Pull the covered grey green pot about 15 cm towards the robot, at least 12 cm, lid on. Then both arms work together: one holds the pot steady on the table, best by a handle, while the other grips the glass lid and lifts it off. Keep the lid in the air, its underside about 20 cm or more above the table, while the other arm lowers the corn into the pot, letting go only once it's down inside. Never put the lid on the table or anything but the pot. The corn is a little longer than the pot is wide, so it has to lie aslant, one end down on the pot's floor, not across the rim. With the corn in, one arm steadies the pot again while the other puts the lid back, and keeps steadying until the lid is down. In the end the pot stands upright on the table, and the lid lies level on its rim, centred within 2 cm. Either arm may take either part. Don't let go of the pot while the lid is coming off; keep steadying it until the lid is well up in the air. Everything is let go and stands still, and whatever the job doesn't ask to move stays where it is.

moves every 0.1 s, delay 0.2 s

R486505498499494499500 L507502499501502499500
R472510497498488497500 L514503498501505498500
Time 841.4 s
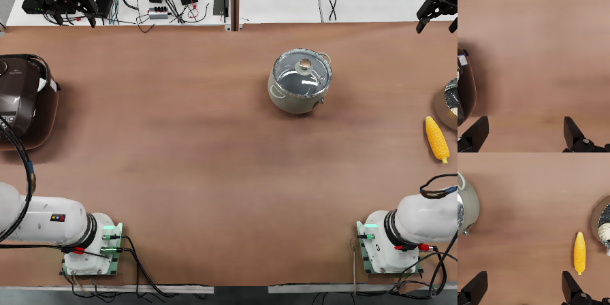C569 R650664411503599487600497498090e637597302 L385654409493600493600506496089e376595297

R467513496498485497500 L518504498501506498500
R462516495498482495500 L524505498502508497500
R462517494498480494500 L527505497503509496500
R471514494499482495500 L524504497503508496500
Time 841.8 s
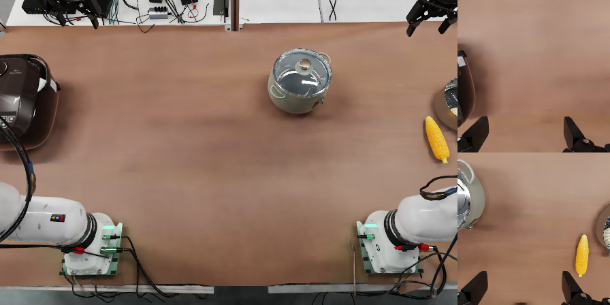C569 R642666410505599485600496508090e636597302 L388655409493600493600506493089e376595297

R470514494499481495500 L525503495503509495500
R469514494498479494500 L526502493503509495500
R476511494499483495500 L522501492503508495500
R472512494499481495500 L523501491503508495500
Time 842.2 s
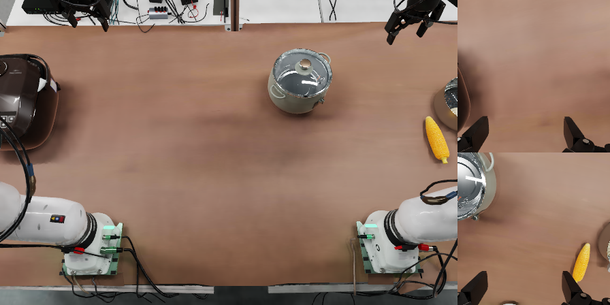C569 R630671409512598485596493526090e633597302 L394657410495600495599504486089e377595297

R469514495499479494500 L525501491504509495500
R478511496499483495500 L521500491504508495500
R474513496498481495500 L523501491504509495500
R471514496498479494500 L526501490503510495500
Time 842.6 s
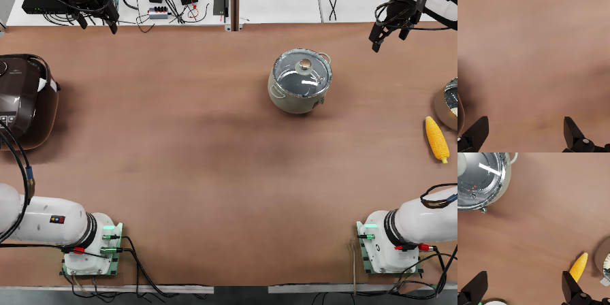C569 R619675407518597486590489543090e631597302 L400659410498600497598501479089e378595296

R479511498499483495500 L521500491503508496500
R474512498499481495500 L523501491503508495500
R471513498498478495500 L525501491504509495500
R467515497498475494500 L528502491504511494500
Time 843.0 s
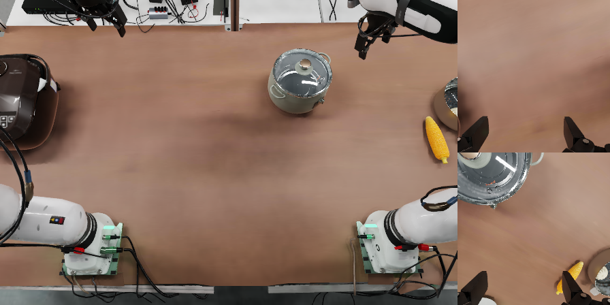C569 R609679406525596488579487560090e628598302 L407661409501600499596499472089e378594294

R462516497497474493500 L531503490504511494500
R461517497497473493500 L532503489504511494500
R461517498497473493500 L531503489504511494500
R462517499498473493500 L531503489504512494500
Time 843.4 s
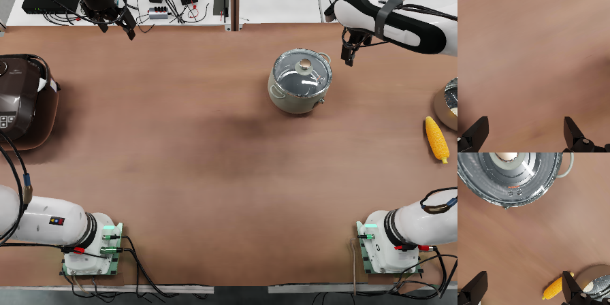C569 R599683404532594491563486576090e625599303 L414662408504600500593496464089e379594293

R463516499498473493500 L530502490504512494500
R462516499497473493500 L530502490504512494500
R462515498497473494500 L530502490504511494500
R461515499497473494500 L531502490504511494500
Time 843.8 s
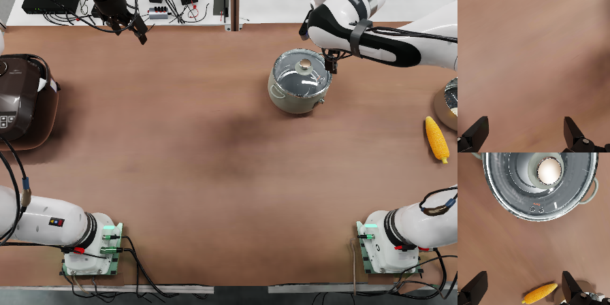C569 R584689403540592499537485592090e621600306 L424665407509600502588493453089e380594292

R460515500497473494500 L531502490504511494500
R459515500498473493500 L531502490504511494500
R458515501498473493500 L530502490504512494500
R470510502498481495500 L521500492503509496500
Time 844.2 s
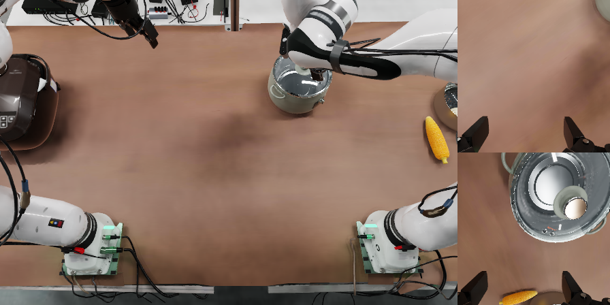C569 R571694401544590507510487599090e617602308 L433667406514599503582491444089e380594292

R469509503498481496500 L521500492503508496500
R466509505498480495500 L524500493503509495500
R473506506498483496500 L521500494503507495500
R467509503498482496500 L523502494503508495500
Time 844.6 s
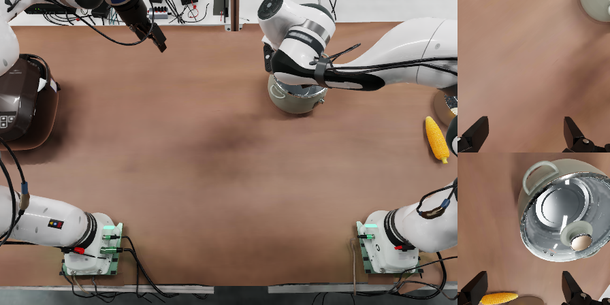C569 R563698399546588513491489599090e613604309 L439668405516599504578490438089e381594292

R463511503498480495500 L525503494503509495500
R468508504499483496500 L521502495503508495500
R464510503498483496500 L523502495503508495500
R461511503498481496500 L525503496503508495500
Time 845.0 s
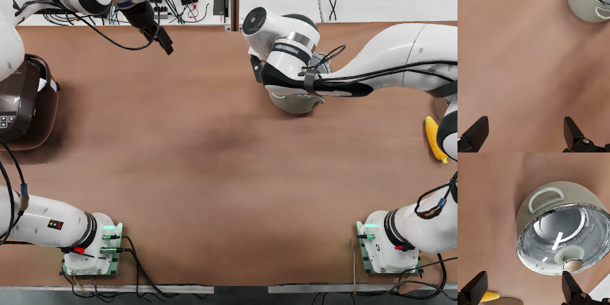C569 R553701399546586520473492596090e609606312 L444669404519598505573489433089e381594291

R466509504498483496500 L523502497502507495500
R465516505498482496500 L525503497502508495500
R466521507498482496500 L526503498502508495500
R468523508499483496500 L525504499502508495500
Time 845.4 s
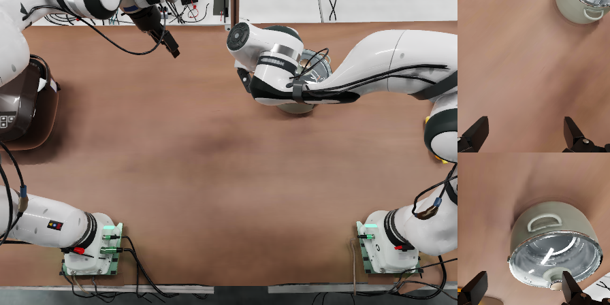C569 R543705398545585526457496590090e605609314 L450670402522597505568489428089e382594291

R479525510499487497500 L523504499502507495500
R489523511499491497500 L520503499502506496500
R496519512500494498500 L517502500501505496500
R499514513500495499500 L516501499501505496500
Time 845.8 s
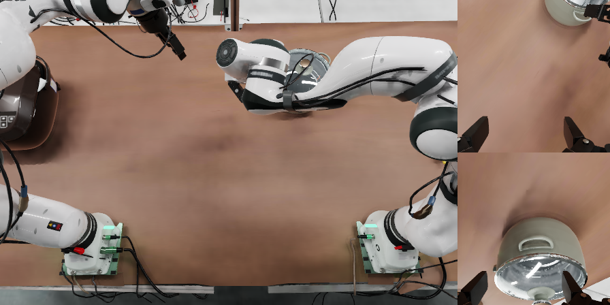C569 R535714398544584531443499582090e601613317 L455672402525597505563488423089e383594292

R501511512500496499500 L514501500501504496500
R502508512500497499500 L513500501501504496500
R502507511501497499500 L513500501501503497500
R502507511501497500500 L512500500501503497500
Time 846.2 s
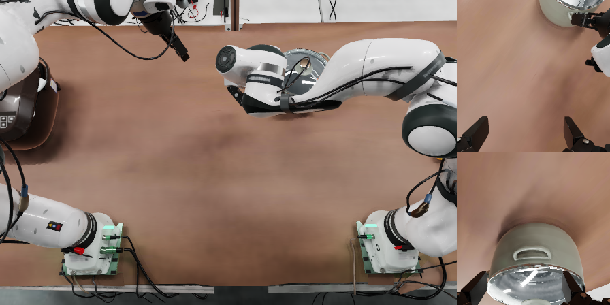C569 R535719400544584531441500581090e600616319 L457672401526597505561488422089e383595293

R502507510501497500500 L513500500501503497500
R503507509500497500500 L512500501501503497500
R503505508 L511500501501503497500
R503503507 L510499501501503497500
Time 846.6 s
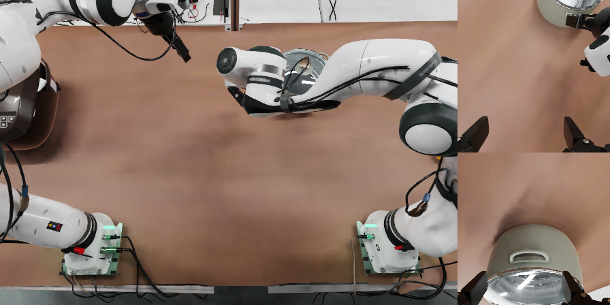C569 R535721401543584532441500580090e599616320 L459673401526596505560488421089e383595293

R503501506 L509499501501502497500
R503499506 L509499501501502497500
R503499506 L509499501501502497500
R503499504 L507499501500502497500
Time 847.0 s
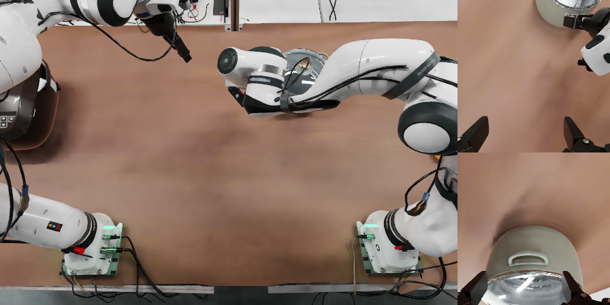C569 R535722402543584532440500580090e599617321 L459673401526596505559488420089e383595293

R502500502 L504500500
hold
hold
hold
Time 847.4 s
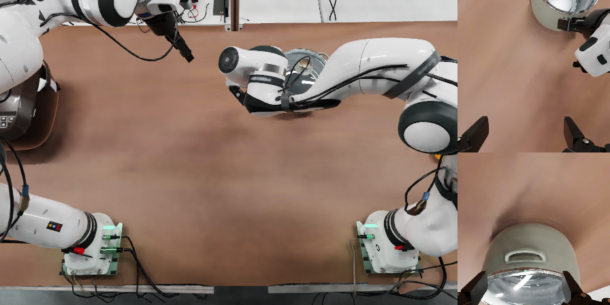C569 R536722403543584533439500579090e600617321 L461673401529596505558487419089e384595293

hold
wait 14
R505510502
R509521504
R513528508
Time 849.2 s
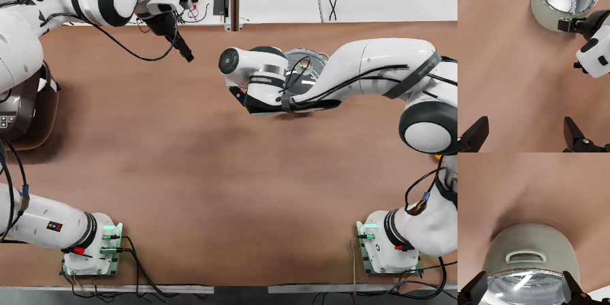C569 R536722403543584533438500579090e600617321 L461673401529595505557486419089e384595293

R514531510
R510525510
R507523510
R504520510
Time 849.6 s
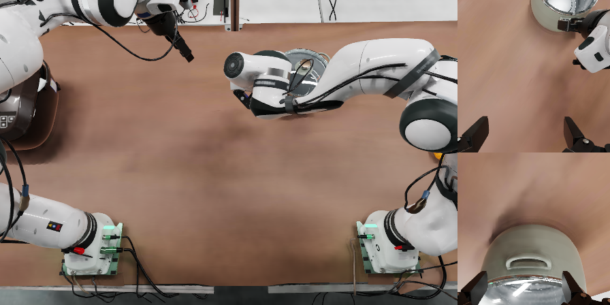C569 R540729404543584533438501578090e601617322 L461673401529595505557486419089e384595293

R503519509
R503518509
R503517509
R502516509
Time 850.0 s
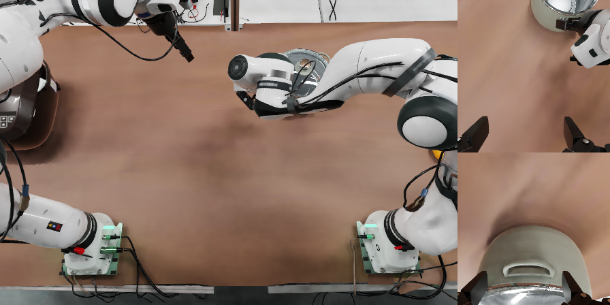C569 R542732405543584533437501578090e601618323 L461673401529595505557486419089e384595293

R501513508
R501513507
R501513507
R501512507
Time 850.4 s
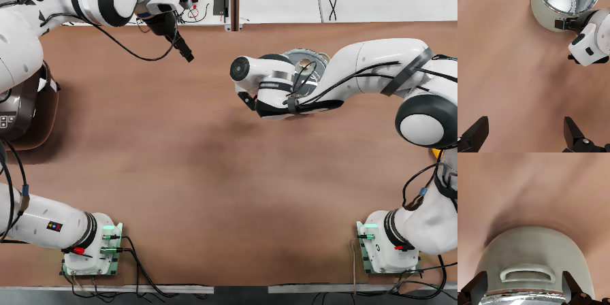C569 R543735406543584533437501578090e601619324 L461673401529595505557486419089e384595293

R500511507
R499510506
R499508506
R499508505
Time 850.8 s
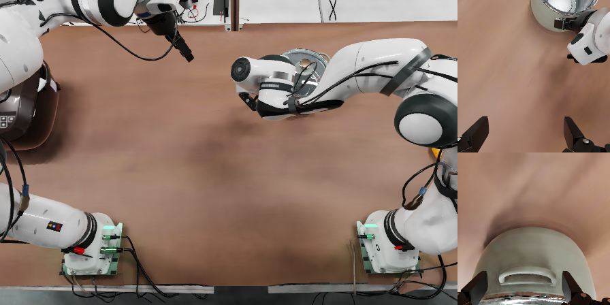C569 R544736407543584533437501578090e601619325 L461673401529595505557486419089e384595293

R499507505
R499507505
R498507505
R498505504
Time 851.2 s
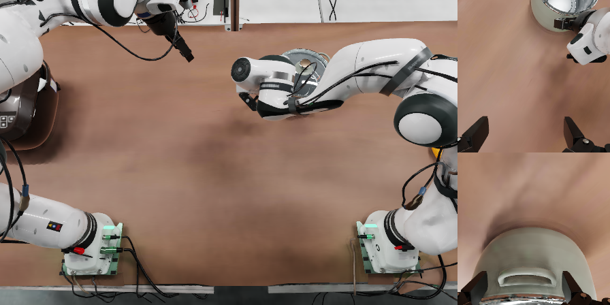C569 R544737407543584533438501578090e601619325 L461673401529595505557486419089e384595293

R497502503
R496499503
R496498502
R497498501
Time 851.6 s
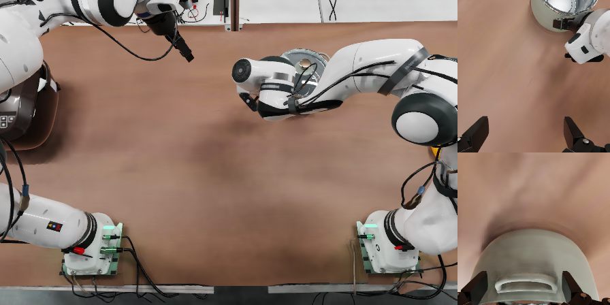C569 R544739408543584533439500579090e601620326 L461673401529595505557486419089e384595293

hold
hold
hold
R502499499
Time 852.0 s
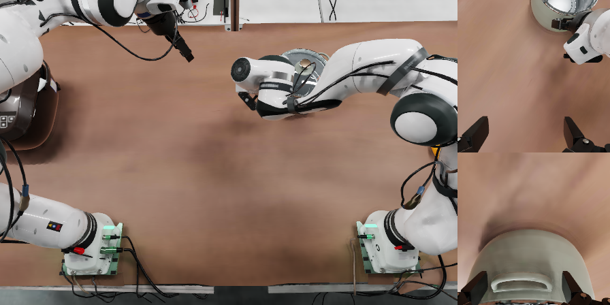C569 R543738408542584533439500579090e600621326 L461673401529595505557486419089e384595293

R502499499
R502499499
hold
hold
hold
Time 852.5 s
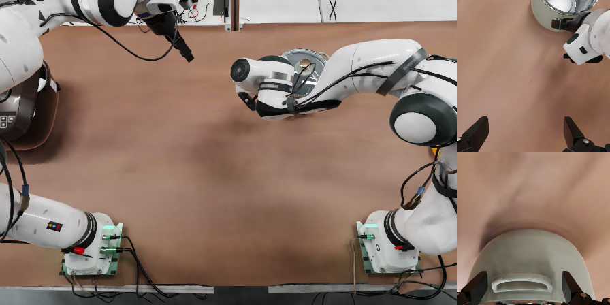C569 R543738408543584533439500579090e600621326 L461673401529595505557486419089e384595293

hold
hold
R500500500500499500460
R500500500500499500460
R500500500500499500460
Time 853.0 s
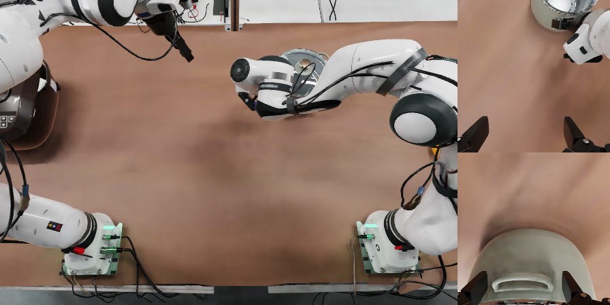C569 R544738408543584533439500579090e600621326 L461673401529595505557486419089e384595293

R499500501500499500460
R499500501500499500460
R499500501500499500460
hold
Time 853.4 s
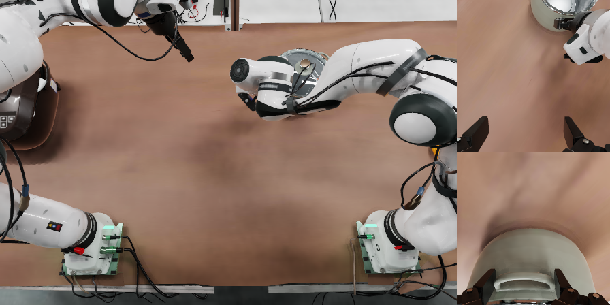C569 R544738408543584533439501579074e600621326 L461673401529595505557486419089e384595293

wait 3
L508501499501502499500
L515503498502505498500
L523505497502507498500
L527507498503508497500
R499494501 L530509500503508496500
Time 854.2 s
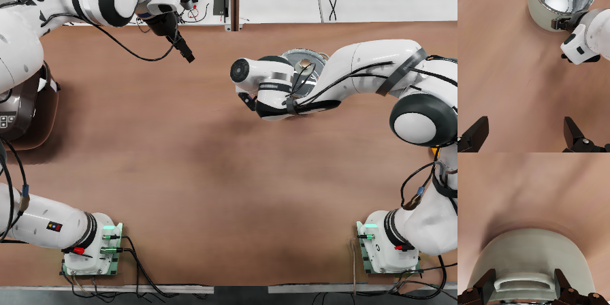C569 R544738408543584533439501579074e600621326 L463672400530595504555486418089e384595293

R499489501 L532511502503508496500
R499485501 L532514504503508496500
R499482501 L533514505503508496500
R498482494500497500490 L534514505503508495500
